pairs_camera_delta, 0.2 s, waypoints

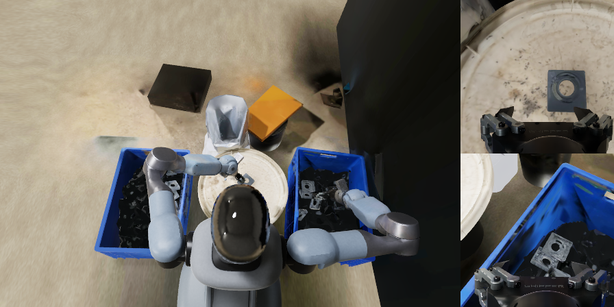R 521 217 1495, -22 1 98, 92 -34 21, 97. L 39 137 1529, 17 28 94, 73 61 -31, 95. Camera 1471, 2 -48 -87

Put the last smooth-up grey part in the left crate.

R: position x=+0 y=+0 z=+0 rotation rx=+0.1 ry=+0.0 rz=+0.0 grip=+1 | L: position x=+45 y=+10 z=-10 rotation rx=-0.5 ry=+0.7 rz=+1.3 grip=+1
